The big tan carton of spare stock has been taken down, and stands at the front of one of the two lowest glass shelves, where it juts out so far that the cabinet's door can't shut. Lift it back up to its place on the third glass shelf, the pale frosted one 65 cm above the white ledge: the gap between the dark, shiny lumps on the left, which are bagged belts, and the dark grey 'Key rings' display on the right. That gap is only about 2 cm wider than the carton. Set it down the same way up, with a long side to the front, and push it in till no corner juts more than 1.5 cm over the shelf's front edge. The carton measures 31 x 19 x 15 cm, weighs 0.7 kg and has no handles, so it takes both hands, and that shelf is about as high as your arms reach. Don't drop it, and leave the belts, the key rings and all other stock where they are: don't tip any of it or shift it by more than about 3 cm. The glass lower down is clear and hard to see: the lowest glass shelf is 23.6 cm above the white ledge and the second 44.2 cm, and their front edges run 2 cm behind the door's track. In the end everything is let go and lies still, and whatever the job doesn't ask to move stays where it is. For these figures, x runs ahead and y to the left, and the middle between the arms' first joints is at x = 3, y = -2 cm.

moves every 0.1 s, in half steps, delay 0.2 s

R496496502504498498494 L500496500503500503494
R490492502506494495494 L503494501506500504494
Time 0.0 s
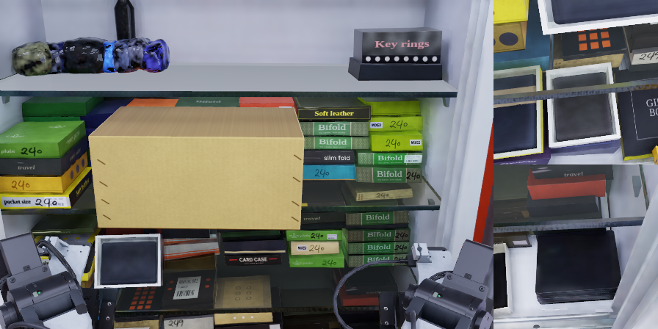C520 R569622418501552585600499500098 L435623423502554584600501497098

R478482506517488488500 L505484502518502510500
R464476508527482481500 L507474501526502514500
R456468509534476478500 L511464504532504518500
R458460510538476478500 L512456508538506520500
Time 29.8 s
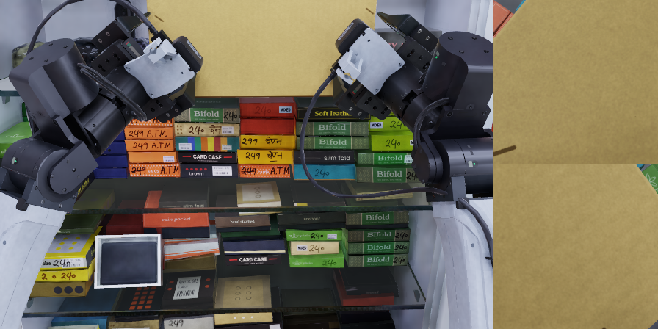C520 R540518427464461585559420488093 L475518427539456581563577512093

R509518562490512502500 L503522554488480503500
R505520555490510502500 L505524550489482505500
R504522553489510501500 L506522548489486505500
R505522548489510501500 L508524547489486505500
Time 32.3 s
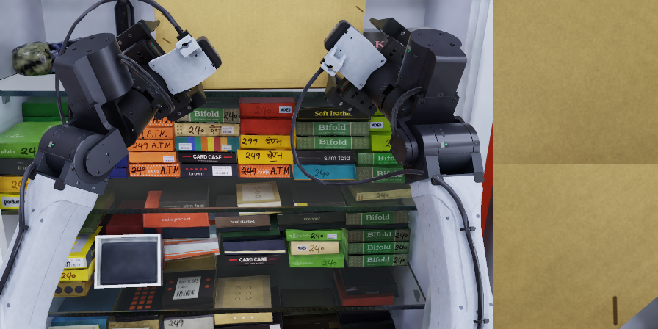C520 R541521442473466590559420488092 L475522440526465590559580514093

R498496495 L498492495
L498492496
L501494497
L500494496
L500496496
L502496499
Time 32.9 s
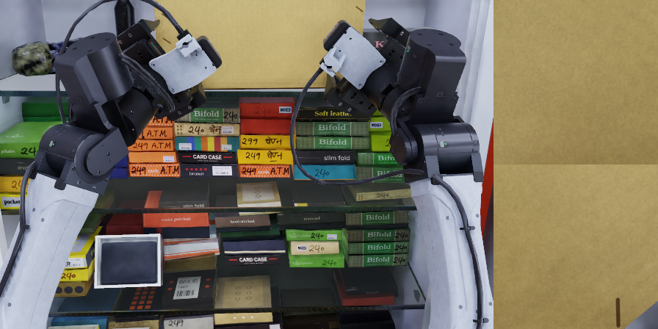C520 R541522442472466590559420488092 L475521441526465590559580514093

hold
L502496499
hold
R501496497
R501496497
R502500479 L500502480
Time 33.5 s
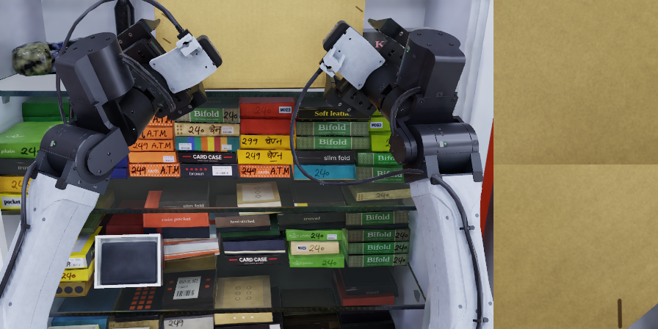C520 R541522442472466590559420488092 L475521441526464590559579515093

R501504460 L500506462
R504506446 L497510446
R509498434505504502500 L484504441
R514490434508506503500 L471496447505490496500
R515488442508506503500 L470498459503490497500
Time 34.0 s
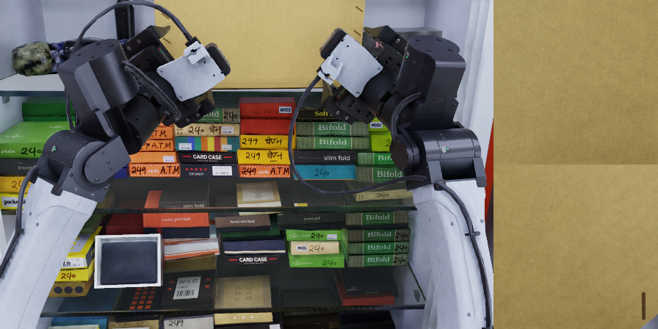C520 R539525439469469590558419492092 L479523436530465589559580511093

R517488455508508503500 L479502472500490500500
R517492466505508502500 L482506480499490503500
R514492474505506502500 L487506486499492503500
R516490473505506502500 L488510488499492503500
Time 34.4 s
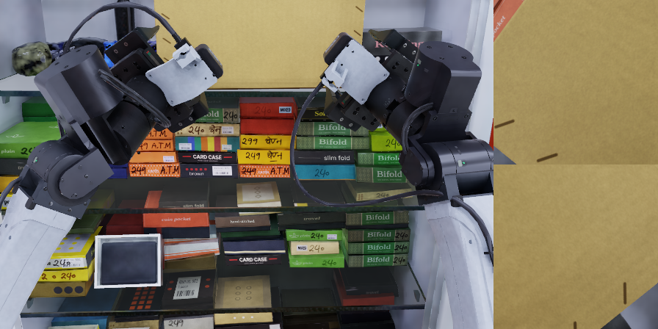C520 R539525432469468590558419491092 L477522429528462588561578514093

R514490469505506502500 L486506484499494503500
R515490465506506504500 L486506480
R515490467505506502500 L483502482
R516490473505506502500 L483502488500494500500
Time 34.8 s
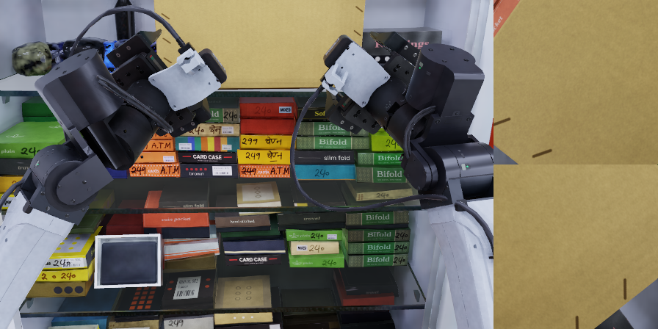C520 R539525431469468590558419491092 L478524427528463589560579514093

R517488479505506502500 L484502494500494500500
R515488480503506503500 L488504497
R514488483503506503500 L488502497
R515488480503504503500 L492506497
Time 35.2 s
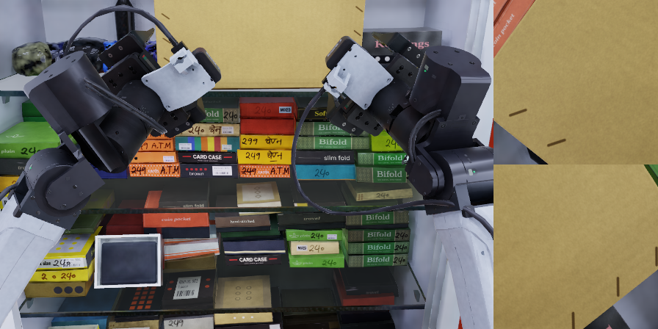C520 R539525428470467589558419490092 L476523425526462589561578516093

R513488481505504502500 L495506498
R508496490 L497504497
R505498496
hold
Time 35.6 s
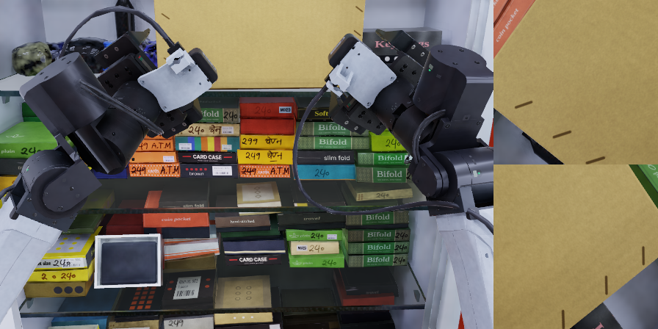C520 R540524427471466589558420488092 L474523425525462589561578517093

hold
hold
hold
hold
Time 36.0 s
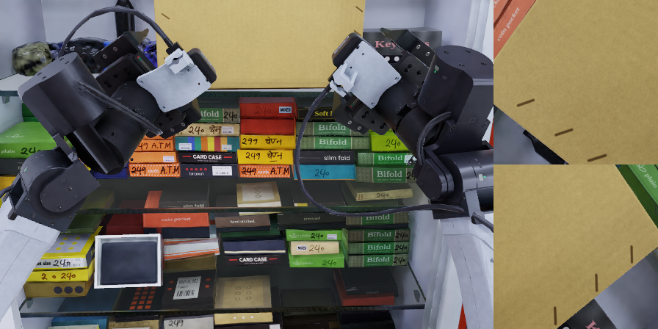C520 R541523425471464589559420487092 L474523424525462589560578517093

hold
hold
hold
hold
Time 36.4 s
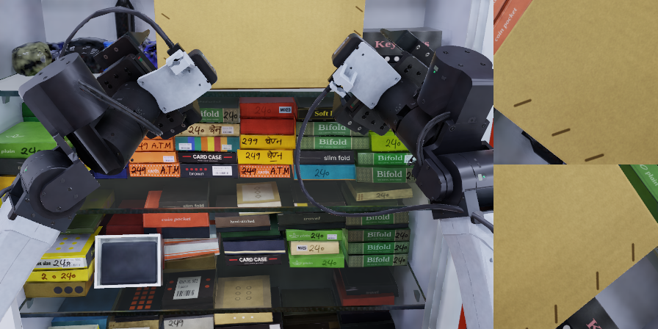C520 R541524425472465589559420487092 L475523424525462589560578516093

hold
hold
hold
hold
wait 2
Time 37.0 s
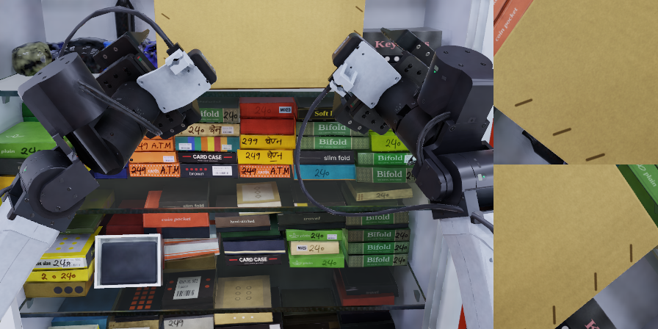C520 R541523425472464589559420487092 L474523424525462589560578516093

hold
hold
hold
hold
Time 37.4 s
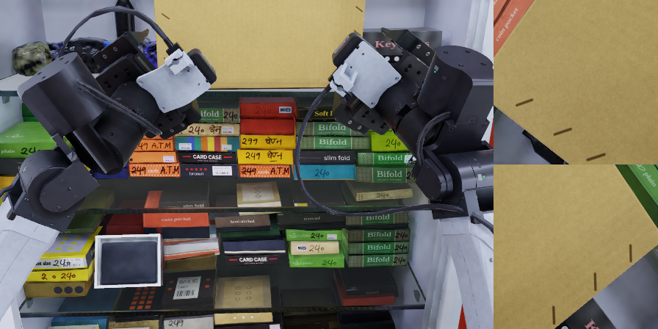C520 R541523425472464589559420486092 L474523424525462589560578516093

done
